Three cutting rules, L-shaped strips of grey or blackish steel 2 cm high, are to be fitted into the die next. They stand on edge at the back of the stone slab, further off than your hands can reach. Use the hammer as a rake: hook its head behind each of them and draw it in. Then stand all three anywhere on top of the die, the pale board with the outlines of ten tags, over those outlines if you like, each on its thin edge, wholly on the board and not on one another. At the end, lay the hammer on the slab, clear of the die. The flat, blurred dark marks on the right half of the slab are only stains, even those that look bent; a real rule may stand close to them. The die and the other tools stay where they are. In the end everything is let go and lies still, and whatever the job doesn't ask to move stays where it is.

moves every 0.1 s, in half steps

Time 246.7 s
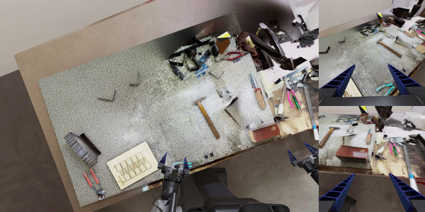C588 R710843203469559574591497541103e726812088 L527812197520556580597501475103e491785085

L539514521487486496489
L580526542473474493488
L610536545468474495481e484442706
L610538543469470493487e511460725
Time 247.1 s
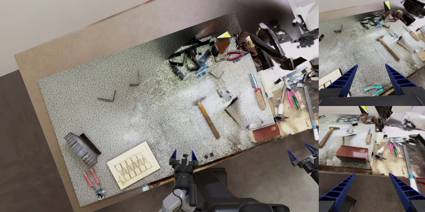C588 R710843203469559574591497541103e726812088 L542818204509570571600492494084e490776111

L607540536469470493481e546464711
L603546529468472495487
L595554528471472493485
L588558529473472493491
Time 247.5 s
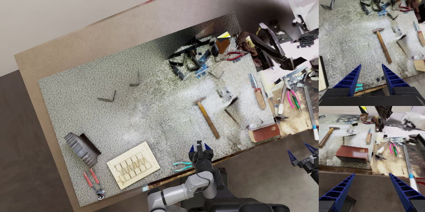C588 R710843203469559574591497541103e726812088 L563829210500584555598488518063e504771147

L582566530473474493488e597486597
L584570532475474494492e602492582
L570564530478478496495
L563560525482482497500
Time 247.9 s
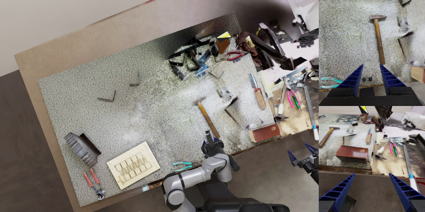C588 R710843203469559574591497541103e726812088 L580842216496592540593489536053e523772165

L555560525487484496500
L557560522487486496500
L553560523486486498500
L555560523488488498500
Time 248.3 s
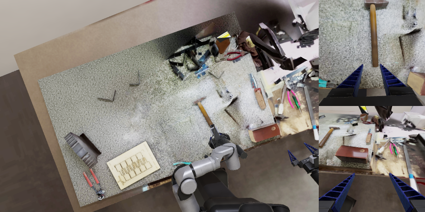C588 R710843203469559574591497541103e726812088 L592855220495595530589491545053e536777173

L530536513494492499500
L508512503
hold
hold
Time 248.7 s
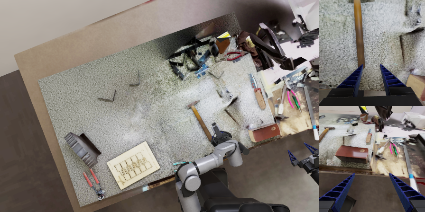C588 R710843203469559574591497541103e726812088 L594858221494596528588491547053e540780175

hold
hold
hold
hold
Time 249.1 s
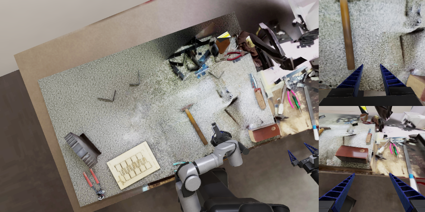C588 R710843203469559574591497541103e726812088 L594858221494596528588491547053e540780175

hold
hold
L458502483507498509500
L419506464513496518500
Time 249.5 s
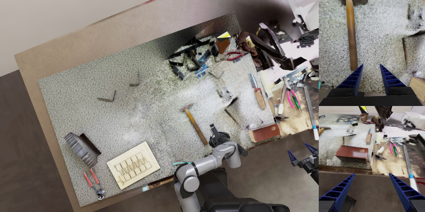C588 R710843203469559574591497541103e726812088 L588858219490594532587493549053e537779174

L412516455512500522500
L424522457511502520500
L452534472506500511500
L480544485
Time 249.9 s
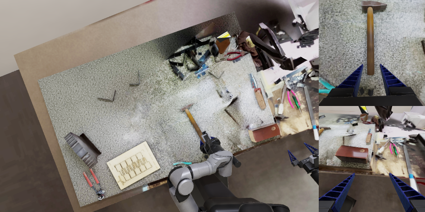C588 R710843203469559574591497541103e726812088 L575863214479590538587499550053e530778171

L495554493
L501560494
L501546494500502502495
L501530494500502502495
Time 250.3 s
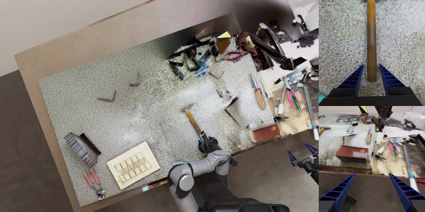C588 R710843203469559574591497541103e726812088 L575872213479590539587499550050e531782173

L503512496498502500460
L503506496498500500460
L503504496498500500465
L501504496500500500477
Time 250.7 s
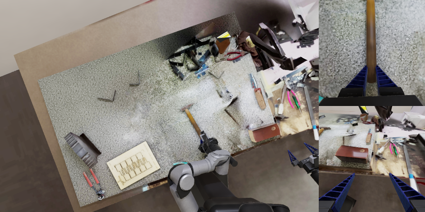C588 R710843203469559574591497541103e726812088 L575873213479590539587499550024e531783173

L501504496500500500477
L501504496498502500477
L501504496
L501504496
